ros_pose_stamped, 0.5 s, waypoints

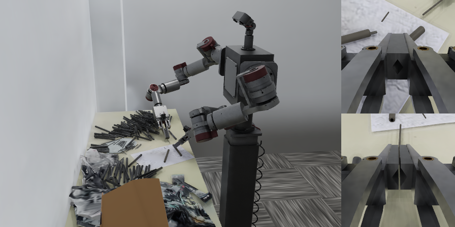R 340 -166 27, -16 77 -61, 98 22 1, 1. L 299 -35 28, 59 -39 -70, -55 -84 0, 0. Camera 516 1714 856, -10 -93 -34, -99 11 0
right_pose: {position: {x: 0.3402, y: -0.1658, z: 0.0272}, orientation: {x: -0.560, y: -0.702, z: -0.280, w: 0.339}}
right_gripper: {position: 0.0012}
left_pose: {position: {x: 0.2991, y: -0.0345, z: 0.0285}, orientation: {x: 0.884, y: -0.264, z: 0.370, w: 0.112}}
left_gripper: {position: 0.0000}

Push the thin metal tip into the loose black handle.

right_pose: {position: {x: 0.3342, y: -0.1693, z: 0.0262}, orientation: {x: -0.561, y: -0.702, z: -0.279, w: 0.338}}
right_gripper: {position: 0.0004}
left_pose: {position: {x: 0.2991, y: -0.0344, z: 0.0285}, orientation: {x: 0.884, y: -0.264, z: 0.370, w: 0.112}}
